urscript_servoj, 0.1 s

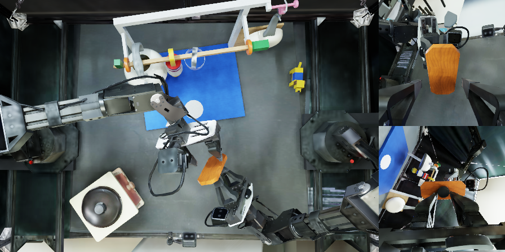R joints 43 21 30 -93 99 17, -79 -79 212, 74 65 15, -47 35 81, 30. L joints 13 12 -3 -54 64 120, -43 -47 239, -65 -47 -59, -19 86 -47, 61. Camera 3 -10 870, 6 1 -100, 0 -100 -1
servoj([0.7553, 0.3716, 0.5297, -1.6220, 1.7238, 0.3051]) # right
rq_move(135) # right
servoj([0.2324, 0.2136, -0.0523, -0.9477, 1.1194, 2.0926]) # left
rq_move(6) # left

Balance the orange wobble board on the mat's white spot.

servoj([0.7544, 0.3716, 0.5291, -1.6232, 1.7241, 0.3052]) # right
rq_move(183) # right
servoj([0.2263, 0.2213, -0.0596, -0.9613, 1.1081, 2.0979]) # left
rq_move(0) # left
